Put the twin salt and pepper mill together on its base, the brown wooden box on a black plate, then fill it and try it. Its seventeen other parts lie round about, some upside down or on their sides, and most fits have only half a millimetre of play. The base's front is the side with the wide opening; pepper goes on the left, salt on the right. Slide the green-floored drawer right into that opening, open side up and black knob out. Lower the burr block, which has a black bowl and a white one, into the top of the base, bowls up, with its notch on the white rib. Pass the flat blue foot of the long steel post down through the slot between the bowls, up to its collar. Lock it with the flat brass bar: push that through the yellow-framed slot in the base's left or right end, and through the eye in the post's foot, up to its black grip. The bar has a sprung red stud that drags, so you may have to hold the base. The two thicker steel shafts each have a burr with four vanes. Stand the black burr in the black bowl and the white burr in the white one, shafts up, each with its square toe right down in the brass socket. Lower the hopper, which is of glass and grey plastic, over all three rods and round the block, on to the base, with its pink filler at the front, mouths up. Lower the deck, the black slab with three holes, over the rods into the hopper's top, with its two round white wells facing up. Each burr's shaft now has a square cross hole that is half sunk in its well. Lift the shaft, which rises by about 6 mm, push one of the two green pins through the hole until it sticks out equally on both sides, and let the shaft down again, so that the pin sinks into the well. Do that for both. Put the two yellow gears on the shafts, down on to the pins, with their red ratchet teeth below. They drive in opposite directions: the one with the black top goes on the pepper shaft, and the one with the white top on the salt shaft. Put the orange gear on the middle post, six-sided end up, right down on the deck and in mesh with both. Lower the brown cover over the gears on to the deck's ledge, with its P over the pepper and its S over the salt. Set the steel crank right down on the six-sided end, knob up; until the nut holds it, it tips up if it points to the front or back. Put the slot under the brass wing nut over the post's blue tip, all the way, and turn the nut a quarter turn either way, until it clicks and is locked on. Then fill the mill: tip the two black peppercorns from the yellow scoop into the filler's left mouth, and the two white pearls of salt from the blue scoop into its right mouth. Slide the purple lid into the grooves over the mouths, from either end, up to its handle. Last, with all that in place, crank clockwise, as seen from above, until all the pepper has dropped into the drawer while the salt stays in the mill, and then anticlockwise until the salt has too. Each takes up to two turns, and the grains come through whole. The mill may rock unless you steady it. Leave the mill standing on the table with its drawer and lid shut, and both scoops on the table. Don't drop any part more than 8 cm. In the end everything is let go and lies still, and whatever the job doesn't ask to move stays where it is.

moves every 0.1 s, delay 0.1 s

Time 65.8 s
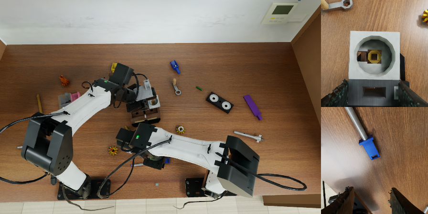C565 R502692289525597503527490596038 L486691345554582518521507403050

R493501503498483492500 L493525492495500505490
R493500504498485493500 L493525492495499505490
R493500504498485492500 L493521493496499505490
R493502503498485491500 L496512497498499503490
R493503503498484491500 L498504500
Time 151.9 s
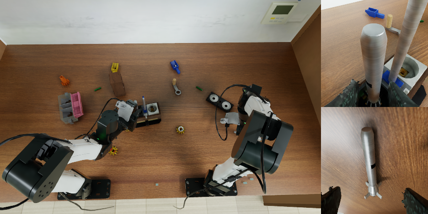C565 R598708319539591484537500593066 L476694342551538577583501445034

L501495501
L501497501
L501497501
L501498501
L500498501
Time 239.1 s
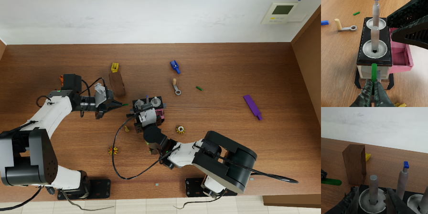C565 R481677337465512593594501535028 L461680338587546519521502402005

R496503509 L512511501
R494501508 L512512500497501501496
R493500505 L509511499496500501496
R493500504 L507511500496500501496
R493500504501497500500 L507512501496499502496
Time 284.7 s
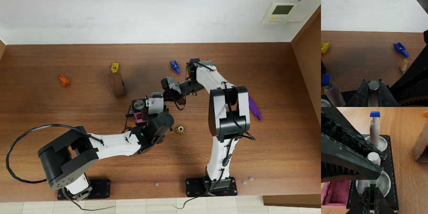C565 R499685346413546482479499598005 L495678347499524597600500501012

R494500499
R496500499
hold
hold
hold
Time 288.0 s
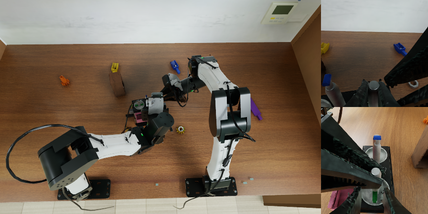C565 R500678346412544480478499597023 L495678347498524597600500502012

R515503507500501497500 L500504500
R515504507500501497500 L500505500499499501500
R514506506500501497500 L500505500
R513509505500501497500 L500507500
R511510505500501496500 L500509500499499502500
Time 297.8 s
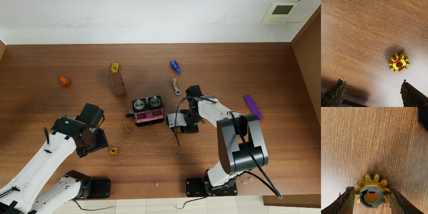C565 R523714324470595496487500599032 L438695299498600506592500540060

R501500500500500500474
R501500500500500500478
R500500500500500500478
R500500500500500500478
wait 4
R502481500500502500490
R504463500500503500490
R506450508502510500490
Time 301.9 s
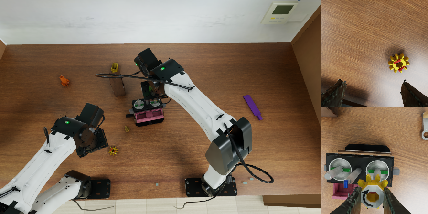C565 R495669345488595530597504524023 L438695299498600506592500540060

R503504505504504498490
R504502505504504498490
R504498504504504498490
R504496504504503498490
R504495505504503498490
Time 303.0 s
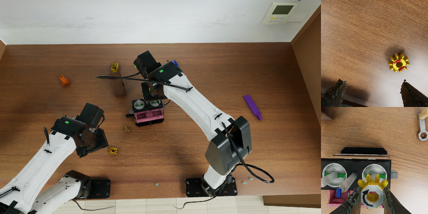C565 R495672346492594532598502520023 L438695299498600506592500540060

R500496501
R499496501
R499496501
R499496501
R499496501
R499497500
R499498500
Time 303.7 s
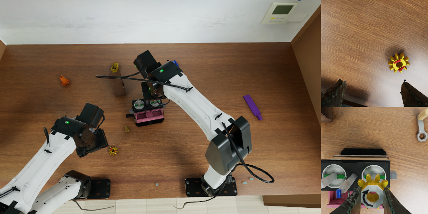C565 R495671347492594533598502520023 L438695299498600506592500540060

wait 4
R500502500
R499504500499500499490
R499506500
R499508500
R499510501498500498490
R499512501497500498490
R499512501497500498490
R499511501
R499509501
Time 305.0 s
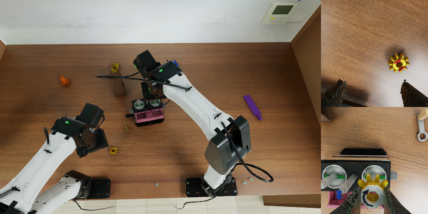C565 R495672347492594533598501520023 L438695299498600506592500540060

R499508501
R500507500
R500504500
hold
hold
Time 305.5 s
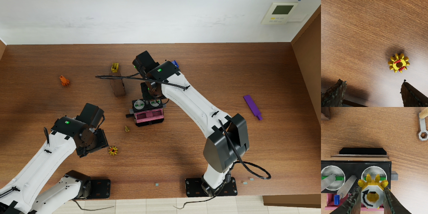C565 R495673347493595531598501520023 L438695299498600506592500540060

R501506498501500500490
R502511497
R503517496
R503517496
R502509496
R502507496
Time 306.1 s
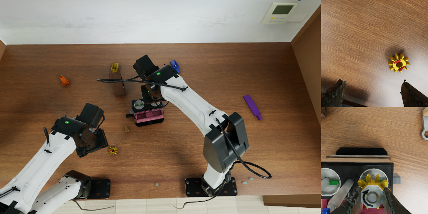C565 R495679347493595531598500520023 L438695299498600506592500540060

R502508497
R503509497
R502509497
R502509497
R502509497
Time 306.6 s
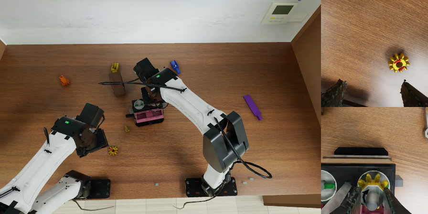C565 R495682347493595531598500520023 L438695299498600506592500540060

R502508497
R502505497
R502504497
R502504497
R502504497
R502504497
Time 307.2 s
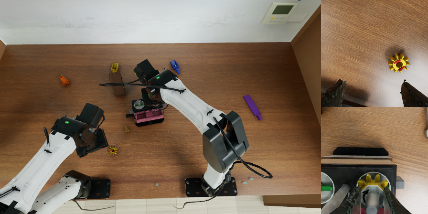C565 R495683347493595532598500520023 L438695299498600506592500540060

R502504497
R502504497
R502504497
R502504498
R502504498
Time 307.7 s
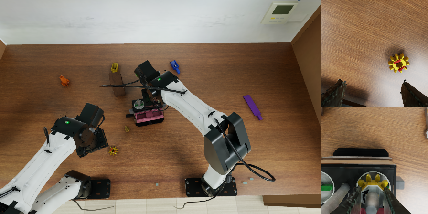C565 R495683347492594533598501520023 L438695299498600506592500540060

R502503498
R502504498
R501503498
R501503498
R501503498
R501503498
R501503498
R501503498
R501503498
R500501499500500500490
R499499500
R500500500500500500514
R499500500500500500509
R499499501500500500507
R497496503
R498496503
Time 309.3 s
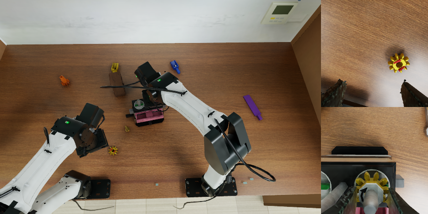C565 R496684346493594532598500520032 L438695299498600506592500540060

R498496503
R498496503
R498496503
R498496503
R498496503
R498496503
R498496503
R498496503
R498496502
R498496502
R499496502
R499496501
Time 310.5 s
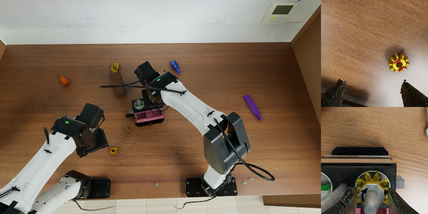C565 R495684347493594532598500519031 L438695299498600506592500540060

R499497501
R499498501
R500498500
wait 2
R500491498 L510505500500493500512
R501483496 L520510500500486500512
R501469493 L524513499499481500519
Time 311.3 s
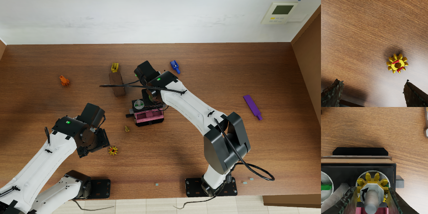C565 R495683347493594532598500519031 L439695299498600507591499541069

R500459490501500503500 L521514497498478500513
R499455490503500504500 L517512497499479500507
R498455496500503510500 L513510497500482500506
R496457500496506515500 L511508497500484500505
R493461503492507520500 L508507498499488501505
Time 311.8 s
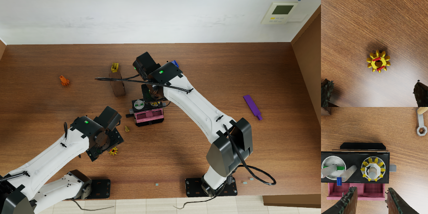C565 R496669344491595531598502520031 L448699300497600506581499558088

R492467505489509523500 L506507498499490501500
R489475505486508523506 L504506499500493501500
R487479504484508523506 L503505499500495500500
R486478504484507524505 L501508498499497501500
R486477503484507525500 L500511498
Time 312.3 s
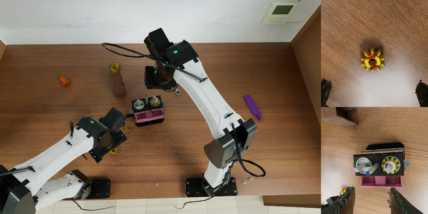C565 R494654347470593521595529508037 L450701300497600506575499566091

R486476503484507525500 L499512497
R486477503484506525500 L499511497
R486477504484506525505 L499510498499499501500
R487478503483506525505 L499509498
R487478503483505525505 L499508498
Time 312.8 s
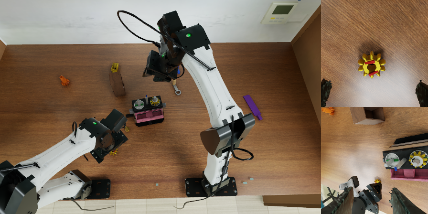C565 R490644349446584511583555493041 L450705300497600505575499567091

R487478503483505525500 L498507498
R489485501487503519500 L498505498
R491486500487502518500 L498504498
R492487501488502517500 L499504498
R493487503488503516500 L499504498
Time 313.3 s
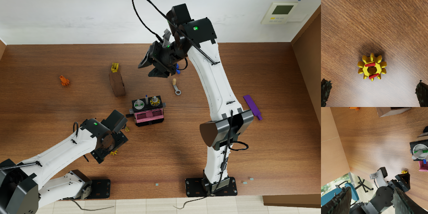C565 R487638351428569503568571480044 L450706300497600505574499567091

R494491503490502513500 L499503498
R494491504492502512500 L499503498
R495491505492501512500 L499502499
R496491505491502513500 L499502499
R496492505491502513500
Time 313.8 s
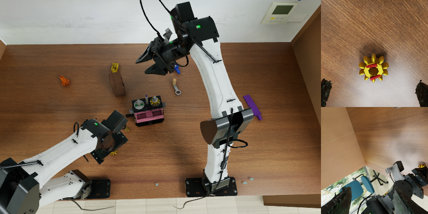C565 R484634352419559499557578473044 L450707299496600504574500567091

R497494503491501511500
R499500499491501507500
R500502500493500505500
R501504501494500504500
R502504501495500503500
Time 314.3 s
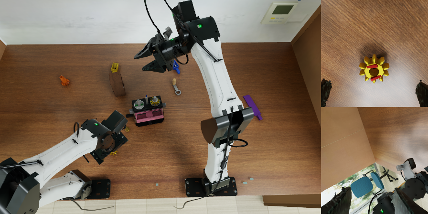C565 R483631353414552498550581469044 L450707299496600504574500567091

R502505501495501502500
R501505501495501501500
R500503501497500501500
hold
hold
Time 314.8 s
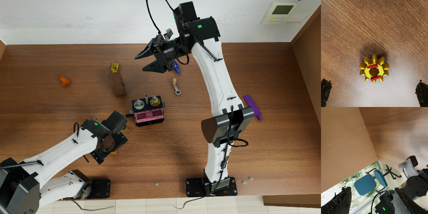C565 R483631353413550496548581465044 L450707299496600504574500567091

hold
hold
hold
L500508500
L501514500
L499517498
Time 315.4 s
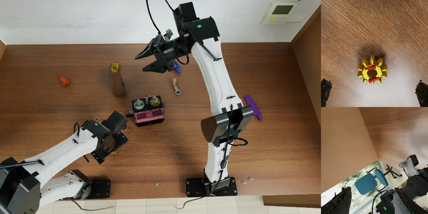C565 R483632353413549495548580465044 L450709300496600505574499567091

L499512498
L499509498
L499508500
L499509500
L499509500
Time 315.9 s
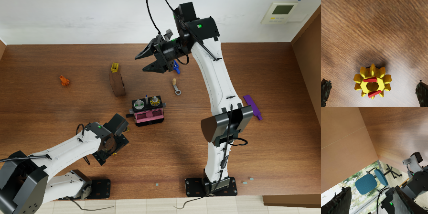C565 R483632353413549495548580464044 L450714300496600505574500567091

L498508500
L498508500
L498505500
L498503500
hold
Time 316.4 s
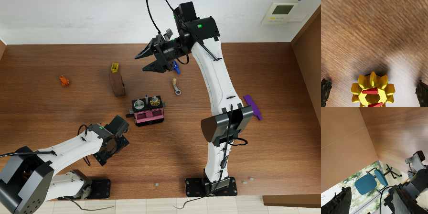C565 R483632353413549496548581465044 L450717299496600504574500567091

hold
hold
L499500500500500500460
L499500500500500500460
L500500500500500500460
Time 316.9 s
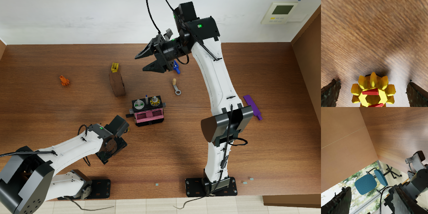C565 R483632353413549496548581465044 L450717299496600504574500567062

L500500500500500500460
L500499501500500500460
L500499501500500500463
L500500501500500500463
L500500501500500500463
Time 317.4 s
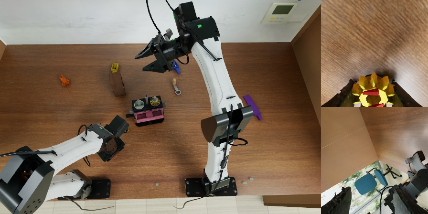C565 R483632353413549496548581465044 L450718299496600504574500567038

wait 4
R501505485496498502500 L500487500501501500490
R502510471492496504500 L501475500
R502511459489495505500 L503464503503501499490
R501498465494495506500 L512460516513505494490
R499490474498496506500 L515463521519509492490
R498490481500497506500 L514464520521511492490
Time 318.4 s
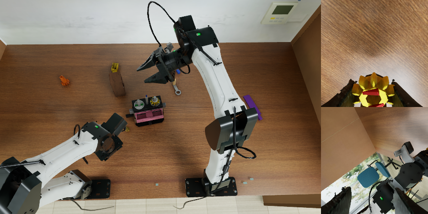C565 R485638345413548487548576457044 L449709300497600508575497566038

R498494483499497505500 L514465518522513493490
R498494484499497504500 L514465519522514494490
R498494485499497504500 L515465519523514494490
R497494485499498503500 L513467517523514495490
R497495484499498503500 L513467516523514494490
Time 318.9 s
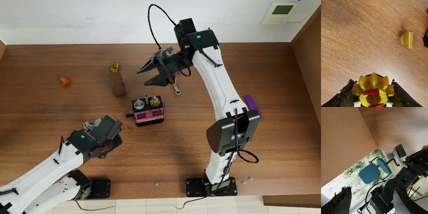C565 R485638343412545485547577456044 L453697306509593535582473550038

R496494485500498503500 L510469514522514495490
R494494488500499503500 L508473512520514497490
R493495489500499503500 L508475511520514498490
R493495487498499502500 L509475511520514497490
R493495487498499502500 L509476510520514497490
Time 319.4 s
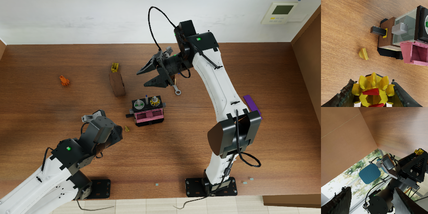C565 R484639342412545485546577457044 L458684314525576560584453525038

R493495487499499502500 L509476509520514497490
R493495487 L510476508519515497490
R493495487498499502500 L512476508519516497490
R494495488 L513477507519517497490
R495496488 L515477506519518497490
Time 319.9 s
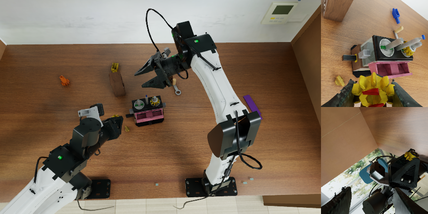C565 R483639341412544485546577457044 L460672321538553576582443498038

R495495488 L516477505519518497490
R495495488 L517478504519518497490
R495495488 L517477503519519497490
R495495488 L518477503519519497490
R495495488 L519477502519519497490
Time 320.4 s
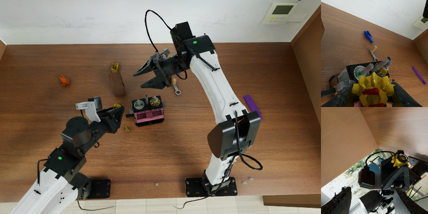C565 R482640341411544485546577456044 L463660327552526582577444469038

R496495488 L520478501519520497490
R496495488 L519479500518520497490
R497495489 L519480500518520497490
R497494489 L516491495511516499490
R497494491 L516493495509515500490
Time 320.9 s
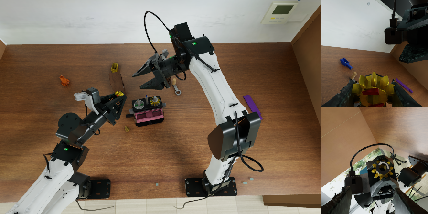C565 R481640340411544485546577456044 L467649333565499576566453442038

R498496494 L514491496510514499490
R499499497 L512485498512513498490
L511492495506510499490
L510492494505510499490
L509488495507509498490
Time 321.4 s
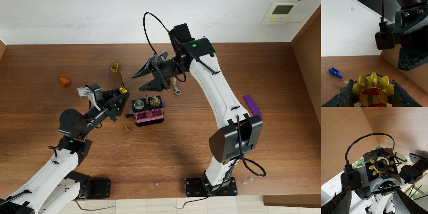C565 R481638338411543484545577456044 L470646335573489568559459431038

L508488497507509498490
L508489497506508498490
L508487497506508498490
L507485497506508498490
L506485497505507498490
